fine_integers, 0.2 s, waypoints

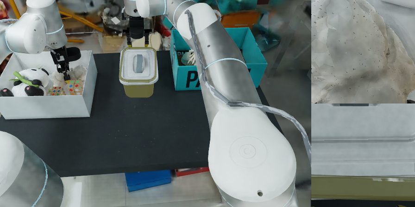R 1056 20 110, 0 0 -100, 2 100 0, 63. L 906 356 65, 0 0 -100, -97 -25 0, 70. Camera 47 -20 870, 64 -3 -77, -5 -100 0
105597,1979,11015,-238,-31373,-21,6294,90618,35555,6526,-24808,19228,-12,6994

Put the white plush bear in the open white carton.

105573,2000,11014,14,-31392,13,6350,90692,35423,6357,-24755,19277,-40,3079
